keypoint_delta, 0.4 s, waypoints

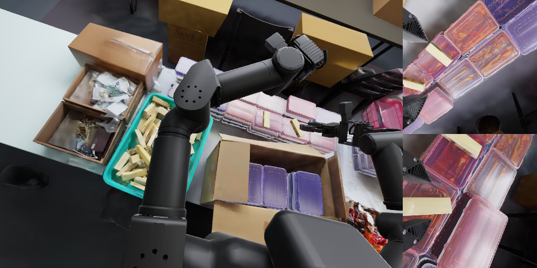R 669 735 352, -23 84 49, 95 9 29, 55. L 412 546 423, 31 92 23, 77 -38 52, 80. Camera 916, 15 93 34, 99 -16 0

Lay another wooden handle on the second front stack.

R500497500495499499504500502 L419558533471506527477501501
